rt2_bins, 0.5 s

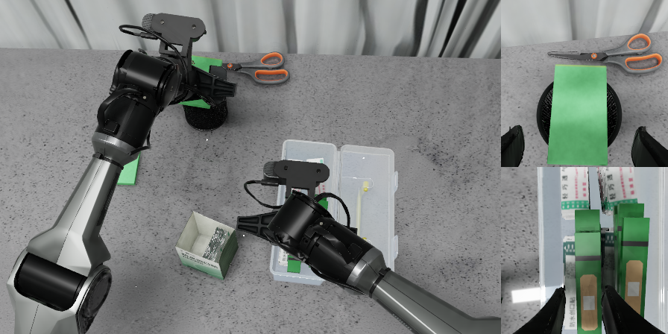R 290 -35 76, 35 -3 -94, -7 -100 1, 24. L 513 137 163, 66 -10 -75, -15 -99 0, 75. Camera 3 5 859, 45 4 -89, 4 -100 -2

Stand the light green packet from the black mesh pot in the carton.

0 128 128 128 128 128 128 195 128 128 128 128 128 128 64
